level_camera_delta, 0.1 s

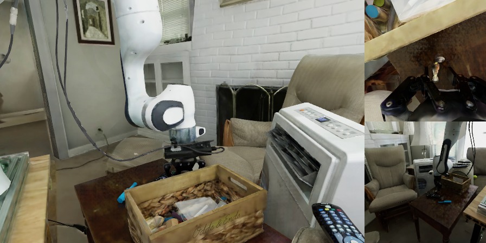R -13 401 683, 0 100 -1, -100 0 -9, 44. Camera 425, -1 24 97, 100 6 0

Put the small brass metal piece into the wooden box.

R501507502501500501500
